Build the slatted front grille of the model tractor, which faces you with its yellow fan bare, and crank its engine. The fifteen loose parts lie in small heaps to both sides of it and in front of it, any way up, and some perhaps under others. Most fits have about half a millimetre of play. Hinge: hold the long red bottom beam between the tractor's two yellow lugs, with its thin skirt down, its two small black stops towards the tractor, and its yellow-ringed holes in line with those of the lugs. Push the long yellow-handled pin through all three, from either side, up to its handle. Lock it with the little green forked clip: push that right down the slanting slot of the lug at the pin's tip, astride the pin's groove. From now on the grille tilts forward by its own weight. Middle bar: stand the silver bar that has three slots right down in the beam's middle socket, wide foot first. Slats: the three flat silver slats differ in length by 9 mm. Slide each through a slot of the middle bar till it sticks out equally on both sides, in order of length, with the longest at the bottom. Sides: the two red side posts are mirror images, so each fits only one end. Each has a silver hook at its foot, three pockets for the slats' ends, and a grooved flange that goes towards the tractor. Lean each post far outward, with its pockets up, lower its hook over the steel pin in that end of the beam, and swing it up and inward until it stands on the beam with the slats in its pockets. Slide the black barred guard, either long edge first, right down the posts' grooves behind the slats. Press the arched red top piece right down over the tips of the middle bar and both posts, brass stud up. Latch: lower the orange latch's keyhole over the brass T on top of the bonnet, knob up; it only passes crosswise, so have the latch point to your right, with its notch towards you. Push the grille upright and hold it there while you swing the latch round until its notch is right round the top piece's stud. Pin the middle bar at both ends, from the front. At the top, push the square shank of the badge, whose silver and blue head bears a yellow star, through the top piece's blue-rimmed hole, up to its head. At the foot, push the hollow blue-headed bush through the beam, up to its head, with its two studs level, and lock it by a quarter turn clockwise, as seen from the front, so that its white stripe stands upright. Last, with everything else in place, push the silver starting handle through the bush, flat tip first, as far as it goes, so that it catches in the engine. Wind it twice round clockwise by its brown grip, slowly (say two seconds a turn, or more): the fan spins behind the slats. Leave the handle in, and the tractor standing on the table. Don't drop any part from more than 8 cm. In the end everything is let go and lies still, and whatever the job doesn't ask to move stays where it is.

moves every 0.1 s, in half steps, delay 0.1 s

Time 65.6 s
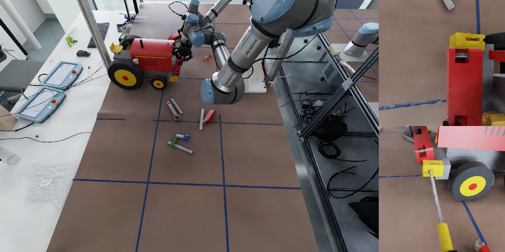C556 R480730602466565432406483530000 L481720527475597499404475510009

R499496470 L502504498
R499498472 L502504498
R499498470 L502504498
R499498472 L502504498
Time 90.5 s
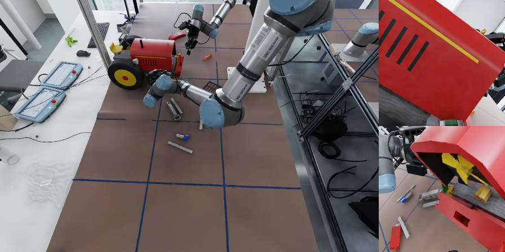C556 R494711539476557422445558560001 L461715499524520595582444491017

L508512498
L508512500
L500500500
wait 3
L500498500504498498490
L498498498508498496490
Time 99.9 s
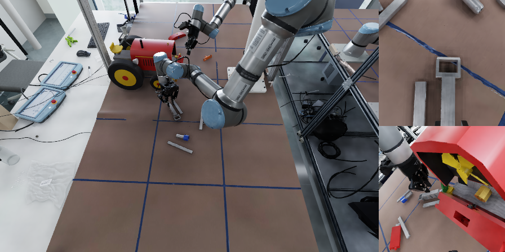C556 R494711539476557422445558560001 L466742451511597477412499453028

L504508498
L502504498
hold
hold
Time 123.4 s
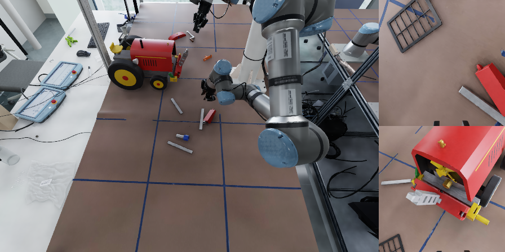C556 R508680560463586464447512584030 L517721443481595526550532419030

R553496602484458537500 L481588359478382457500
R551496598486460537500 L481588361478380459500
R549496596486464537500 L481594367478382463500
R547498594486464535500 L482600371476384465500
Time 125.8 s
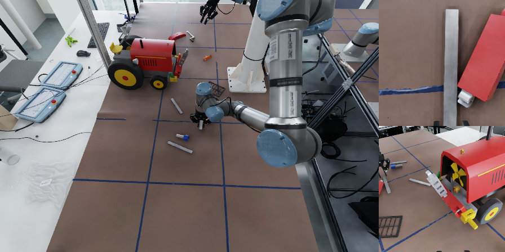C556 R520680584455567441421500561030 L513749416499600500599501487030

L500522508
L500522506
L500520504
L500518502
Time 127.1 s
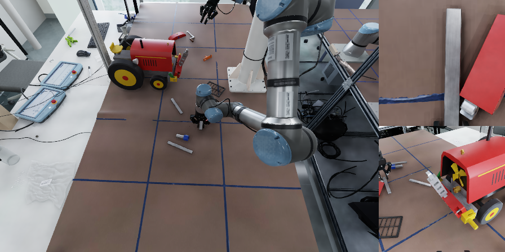C556 R520679583455567441420500561030 L513753417499600500599501488030

hold
L500500500500500500479
L500500500500500500482
L500500500500500500482
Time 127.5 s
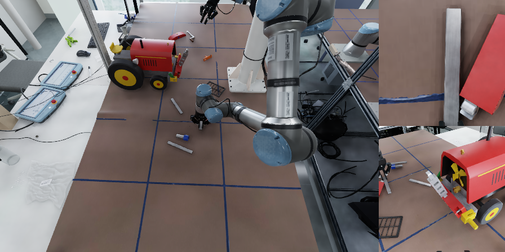C556 R520679584455567441420500561030 L513753417499600500599501488018

L500500500500500500482
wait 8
R496512490502500508500 L500470500
R491524480505498516500 L500438500
R482546463507498528500 L487398521500500506490
R475562447510496538500 L476368543501500514490
R469574437510496544500 L454368584501500524490
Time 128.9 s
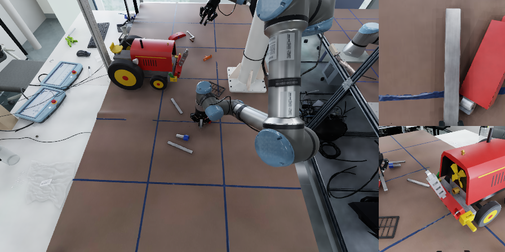C556 R518683581450564442420493560030 L512745419498600500599502488018

R467580432512496547500 L438378617502500534490
R466584428514496549500 L423394644504500540490
R466586426514498549500 L416406664504500542490
R466586426516500549500 L412418674506500542490
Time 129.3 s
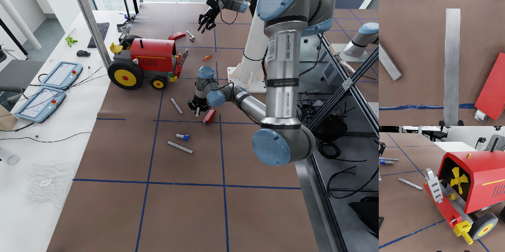C556 R514693573439556444423474558030 L504731433484599501598516488018

R466588426518502549500 L409424681506500540490
R466588426518504547500 L407432683506500536490
R466588426520504547500 L407436685506498532490
R466586426520506545500 L403440685505498526490
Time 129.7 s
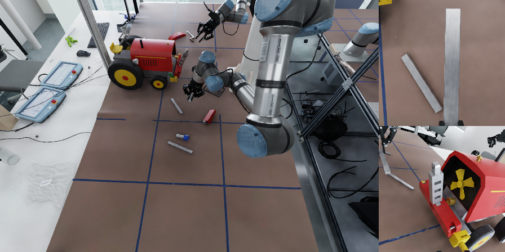C556 R509703564428547448430454556030 L493722454469595503594532488018

R466586426522508543500 L401442683503498522490
R473574435520508537500 L414448658503498516490
R477564445516508531500 L424454632502498510490
R484544463511506521500 L447466599500500506490
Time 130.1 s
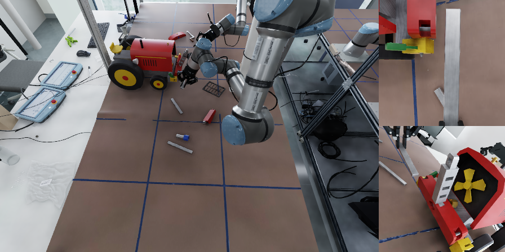C556 R505713556419538454441438553030 L482716475461592504591539489018

R491526476507504514500 L468478576
R495514486504502508500 L483488555
R498506492 L492494542
R500504496 L498496532
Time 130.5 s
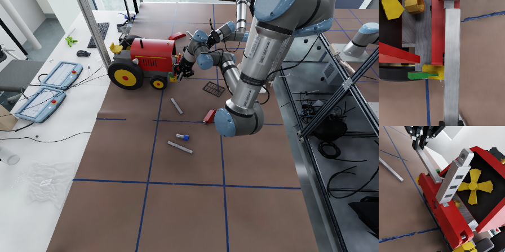C556 R504716553417534457446434552030 L478714484460591504591541489018

L501500524
L503500516
L502500510
L500500506
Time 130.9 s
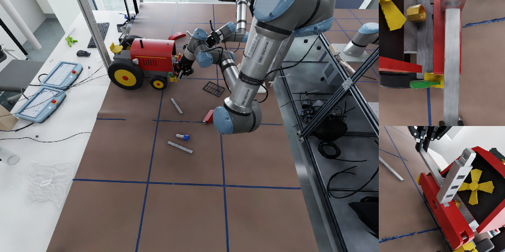C556 R504717553416534457446433551030 L479714487460591504591541489018

hold
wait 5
L500502500502500500490
L500502502
L500502504
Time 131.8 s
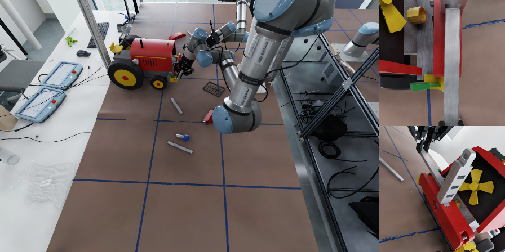C556 R504717553416534457446433552030 L479714487460591505591541489018

L502502504
L502502506
L502502506
L502500508
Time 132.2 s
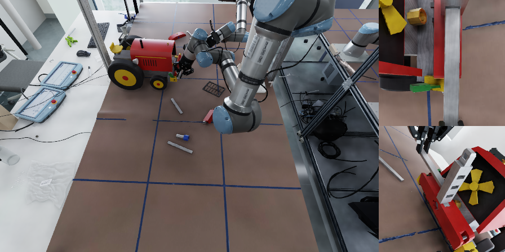C556 R504717553417534457446433552030 L479714488460591505591541489018

L500500510
L500498510
L500500508
L500500508
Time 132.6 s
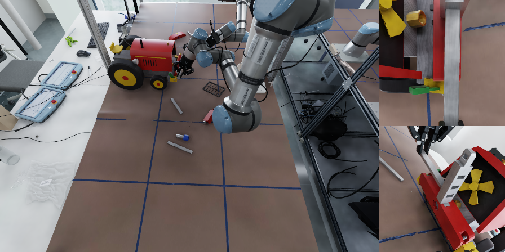C556 R504717553417534457446433552030 L479714489460591505591541489018

L500500508
L500500508
L500498510
L500498510
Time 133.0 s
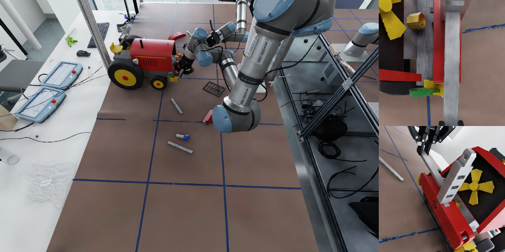C556 R504717553417534457446433552030 L479714490460591505591541489018

L500498510
L502500508
L502500508
L500500508
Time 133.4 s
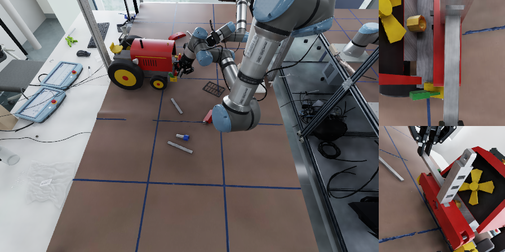C556 R504717553416534457446433552030 L479714491460591505591541489018

L500500508
L500498508
L500498508
L500498508
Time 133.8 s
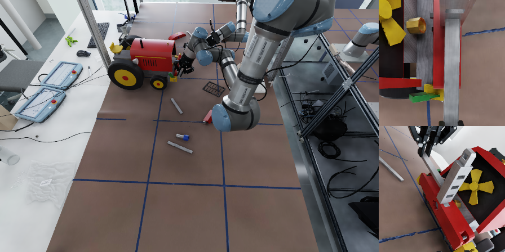C556 R504717553416534457446433552030 L479714492460591505591541489018

L500500508
L500500508
L500500508
L500500508
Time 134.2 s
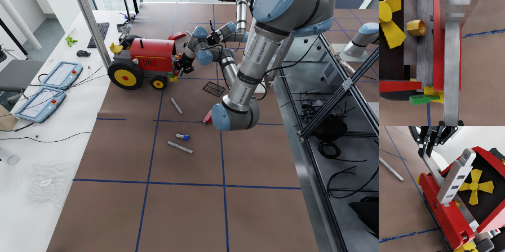C556 R504717553416534457446433552030 L479714492460591505591541489018

L502498508
L502498508
L500498506
L500500506
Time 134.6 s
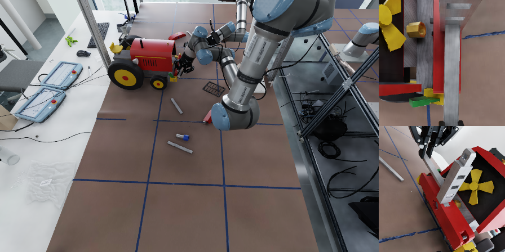C556 R504717553416534457446433552030 L479714493460591505591541489018

hold
hold
hold
hold
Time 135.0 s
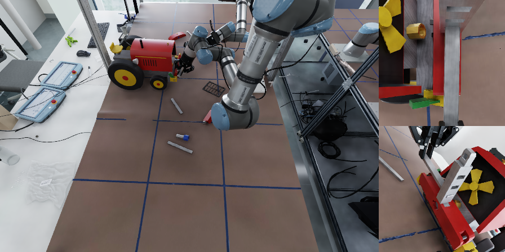C556 R504717553416534457446433552030 L479714494460591505591541489018

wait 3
L502498506
L503498512
L503500518
L503500522
L503500526
L503500526
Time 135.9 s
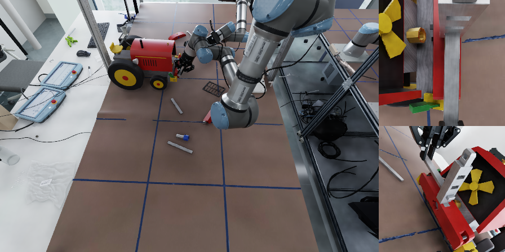C556 R504717553416534457446433552030 L480714496460591505591541489018

L503500528
L503500528
L503500528
L503500528
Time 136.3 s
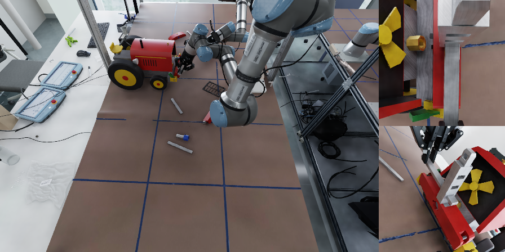C556 R504717553416534457446433552030 L480714499460591505591541489018

L503500526
L503500526
L503500526
L503500528
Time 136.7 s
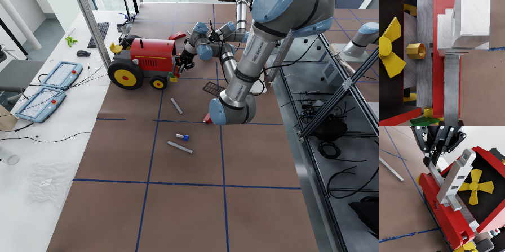C556 R504717553416534457446433552030 L480714503460591505591541489018

L503500528
L503500528
L503500528
L503500528
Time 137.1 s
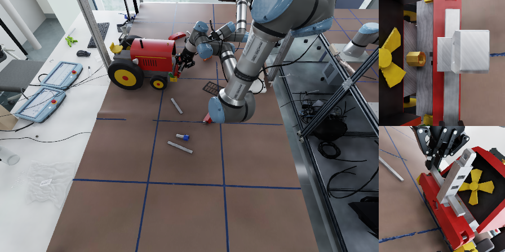C556 R504717553416534457446433552030 L481714506460591505591541489018

L503500528
L503500528
L503500526
L503500526
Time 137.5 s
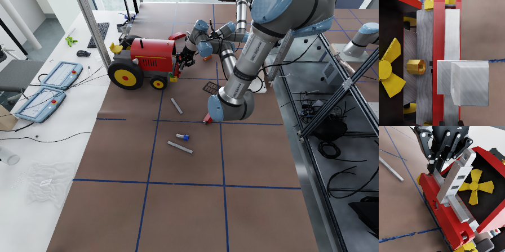C556 R504717553416534457446433552030 L481714509460591505591541489018

L503500520
L501500514
L500500508
L500500504
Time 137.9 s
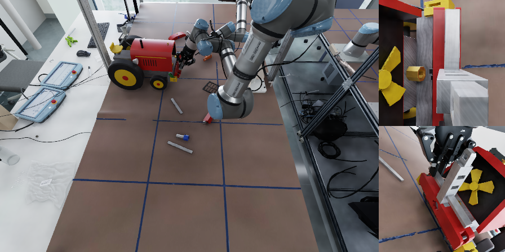C556 R504717553416534457446433552030 L482714511460591505591541489018

hold
hold
hold
L500500500500500500514
L500500500500500500510
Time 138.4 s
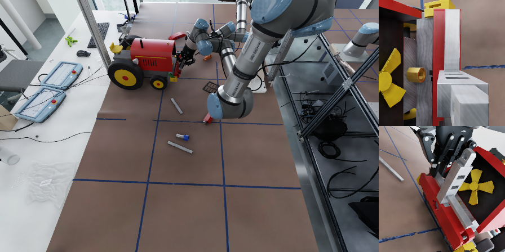C556 R504717553416534457446433552030 L482714512460591505591541489018

L500500500500500500510
L500500500500500500510
L500500500500500500510
hold
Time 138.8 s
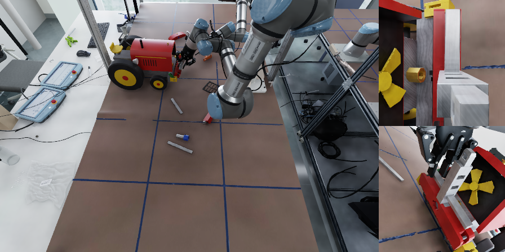C556 R504717553416534457446433552030 L482714512460591505591541489028

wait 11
L514468497
L528436495
L535436446502488496500
L539448398504476492500
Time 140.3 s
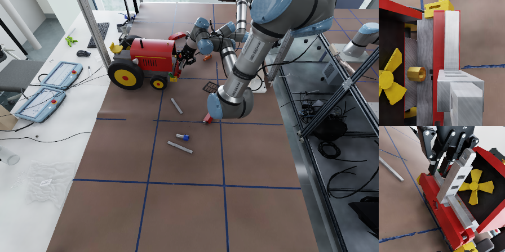C556 R504717553416534457446433552030 L483710511460591505591541490028

L532484344505464486500
L525514307507456484500
L517536285509450482500
L515548275509448482500
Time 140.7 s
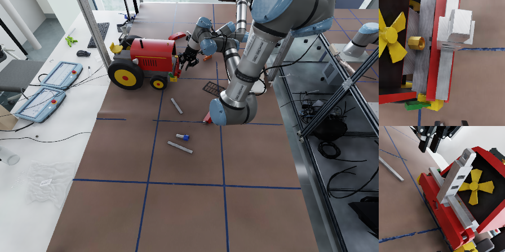C556 R504717553416534457446433552030 L487709492465594501593535504028

L513552271509446480500
L513556269509444480500
L513556269509442480500
L513558269509442482500
